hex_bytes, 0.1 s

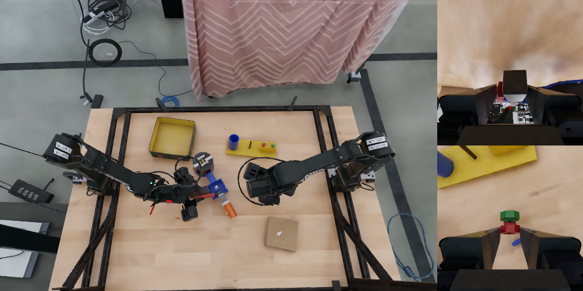R 175 935 318, -10 91 41, 93 24 -29, 23. L -70 959 259, 70 69 19, -25 -1 97, 40. Camera 1019, 0 90 43, 100 0 0

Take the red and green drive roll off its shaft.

7DC89F8A77D48BF6C7FFF800800800800800800FFF
